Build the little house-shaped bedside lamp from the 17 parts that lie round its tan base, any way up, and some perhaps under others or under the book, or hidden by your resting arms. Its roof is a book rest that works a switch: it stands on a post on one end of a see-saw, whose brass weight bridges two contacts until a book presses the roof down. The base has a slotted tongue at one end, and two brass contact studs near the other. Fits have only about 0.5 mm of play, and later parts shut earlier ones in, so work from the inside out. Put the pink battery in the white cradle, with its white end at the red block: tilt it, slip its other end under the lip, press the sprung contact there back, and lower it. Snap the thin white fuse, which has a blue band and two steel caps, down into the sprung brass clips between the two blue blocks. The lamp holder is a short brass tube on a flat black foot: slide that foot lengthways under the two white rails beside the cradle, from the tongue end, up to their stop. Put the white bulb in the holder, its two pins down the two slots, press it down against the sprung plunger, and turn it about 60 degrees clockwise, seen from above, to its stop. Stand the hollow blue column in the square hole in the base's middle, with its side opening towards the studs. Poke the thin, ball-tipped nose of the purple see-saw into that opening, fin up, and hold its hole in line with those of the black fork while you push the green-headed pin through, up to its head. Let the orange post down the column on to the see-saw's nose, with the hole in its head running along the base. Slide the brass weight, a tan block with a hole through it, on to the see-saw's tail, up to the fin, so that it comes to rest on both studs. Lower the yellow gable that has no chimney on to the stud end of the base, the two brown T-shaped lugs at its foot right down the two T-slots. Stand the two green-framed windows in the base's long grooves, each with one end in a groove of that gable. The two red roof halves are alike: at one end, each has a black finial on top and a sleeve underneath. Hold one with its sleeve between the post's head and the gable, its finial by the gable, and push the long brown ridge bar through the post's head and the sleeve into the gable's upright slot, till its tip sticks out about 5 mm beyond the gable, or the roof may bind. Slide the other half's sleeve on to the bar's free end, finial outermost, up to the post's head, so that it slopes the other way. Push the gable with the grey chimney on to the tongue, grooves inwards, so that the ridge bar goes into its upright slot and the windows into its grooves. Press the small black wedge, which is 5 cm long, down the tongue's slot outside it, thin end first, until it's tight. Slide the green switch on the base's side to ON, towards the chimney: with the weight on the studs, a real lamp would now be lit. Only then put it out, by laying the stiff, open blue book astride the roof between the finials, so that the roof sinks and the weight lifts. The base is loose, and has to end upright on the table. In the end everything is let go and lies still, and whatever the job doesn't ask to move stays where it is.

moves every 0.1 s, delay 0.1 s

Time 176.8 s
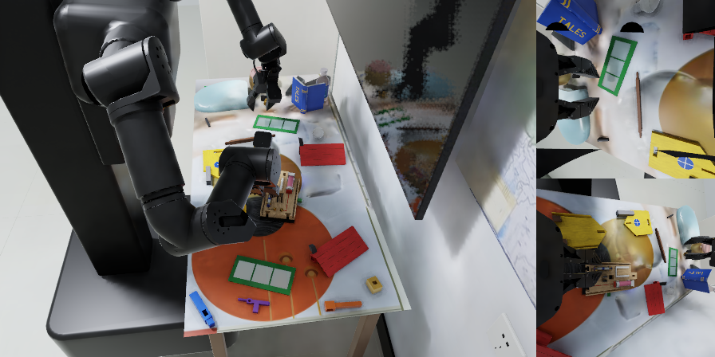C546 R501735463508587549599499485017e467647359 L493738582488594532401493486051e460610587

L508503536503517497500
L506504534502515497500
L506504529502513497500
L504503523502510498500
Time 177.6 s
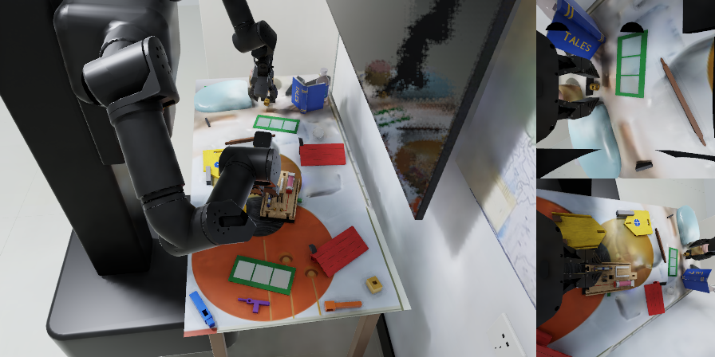C546 R501735463508587549599499485017e467647359 L497741599505593537402498517051e456607590

L502503508501504499500
L501503507500504500500
L501503506500503500500
L502502507500503499500
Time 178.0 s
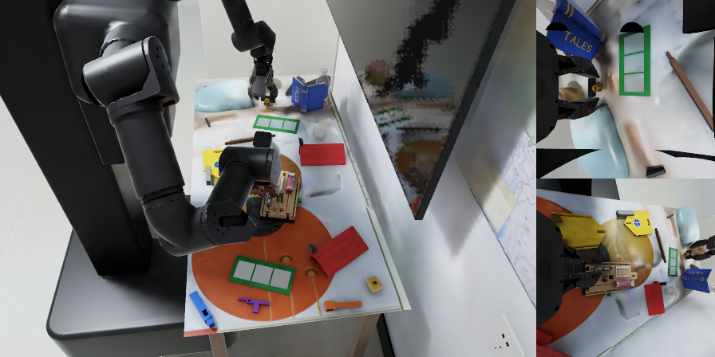C546 R501735463508587549599499485017e467647359 L498742603508592538403499523051e455607590

L502502506500504499500
L500502505
L500500503
hold
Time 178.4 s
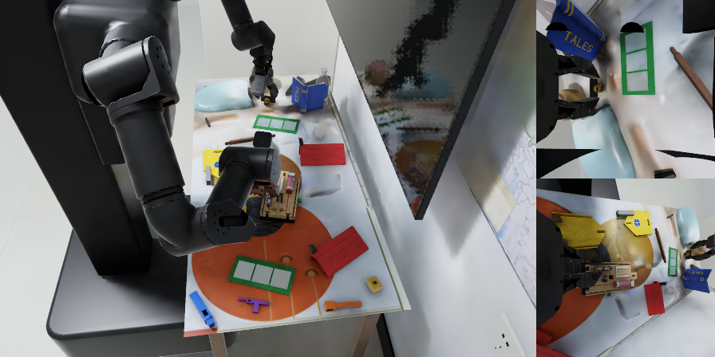C546 R501735463508587549599499485017e467647359 L498743605510592538404500527051e455608590

hold
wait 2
L502506504501500499500
L503511509
L501514510
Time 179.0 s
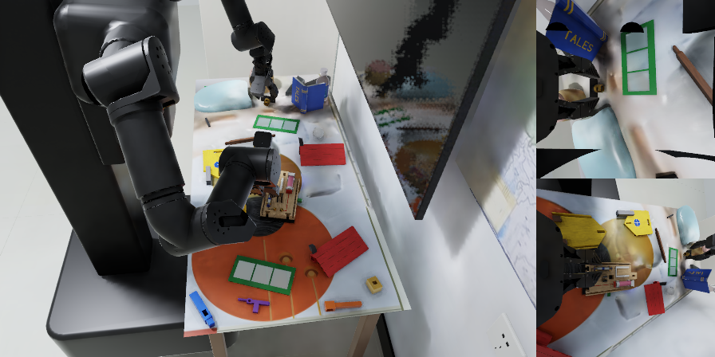C546 R501735463508587549599499485017e467647359 L499744606511592538404501527051e456608590

L502514507
L501513505
L502510503
L501508503
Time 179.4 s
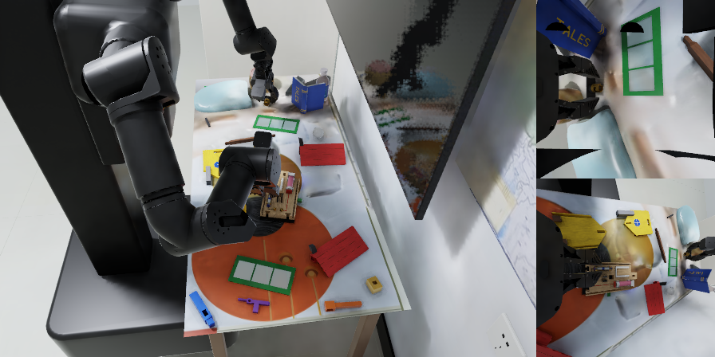C546 R501735463508587549599499485017e467647359 L499750609511591539404500527051e459612588

L502508502
L501505501
L501504500
L501504500
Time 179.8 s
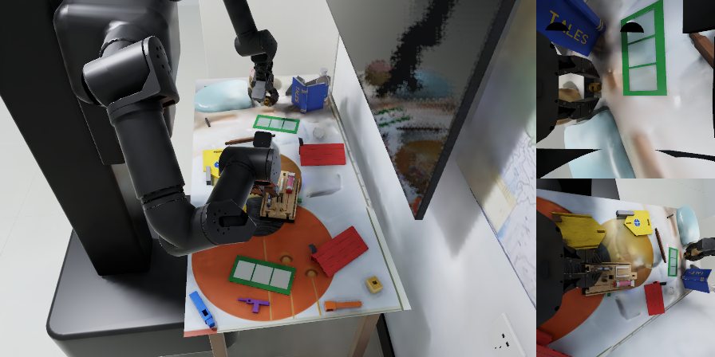C546 R501735463508587549599499485017e467647359 L499752610511591539404500527051e460614587

L501505501
L501505501
L501503500
L501502499
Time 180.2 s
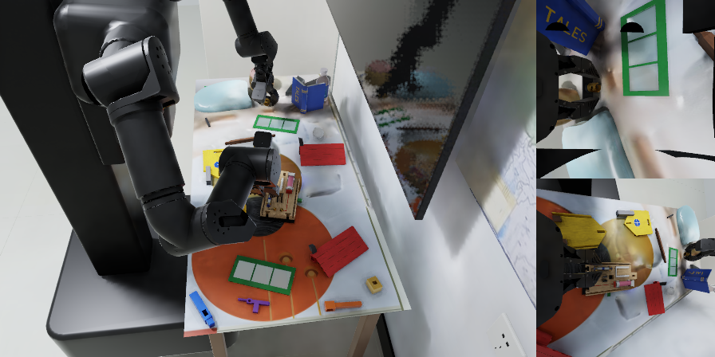C546 R501735463508587549599499485017e467647359 L499753611511591539404500527051e461615586

L501501498500500500460
L501501498500501500460
L501501498500500500460
L500501498500500500476
